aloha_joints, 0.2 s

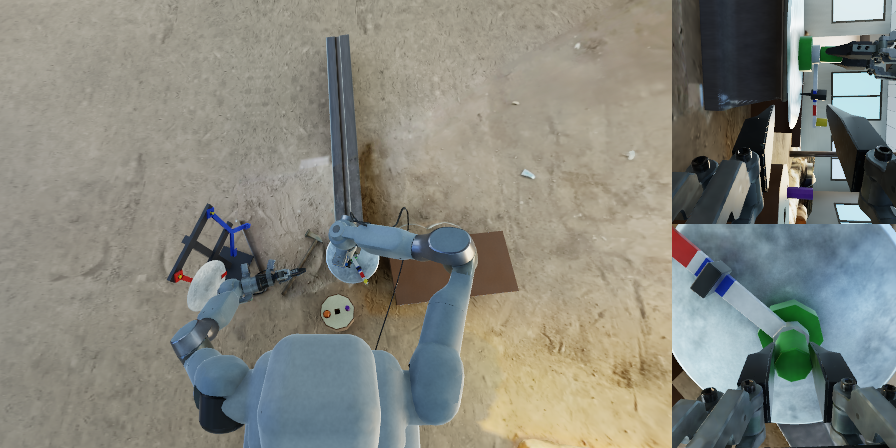R joints 17 70 -86 84 -15 -1 -64, 460 -70 197, 8 -10 -99, 35 94 -7, 24. L joints 44 -56 26 -37 -84 34 74, 401 122 151, 29 -95 -7, 0 -7 100, 33. Camera 79 -26 1516, 36 1 -93, 0 -100 -1
[0.769, -0.979, 0.458, -0.653, -1.464, 0.593, 1.295, 0.33, 0.297, 1.226, -1.494, 1.458, -0.266, -0.025, -1.125, 0.23]

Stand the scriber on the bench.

[0.769, -0.979, 0.458, -0.653, -1.464, 0.593, 1.295, 0.33, 0.305, 1.223, -1.491, 1.470, -0.262, -0.030, -1.132, 0.00]
